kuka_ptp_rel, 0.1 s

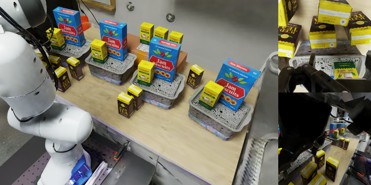R joints 17 -5 41 -132 -15 139 61, 319 457 195, 30 7 -95, -14 99 3, 88. Camera -161 -398 790, 59 34 -73, 52 -85 2

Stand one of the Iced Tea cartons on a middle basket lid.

PTP_REL {A1 -0.19, A2 -0.09, A3 1.17, A4 -0.54, A5 -1.14, A6 -0.12, A7 2.97}
GRIP(87.9)
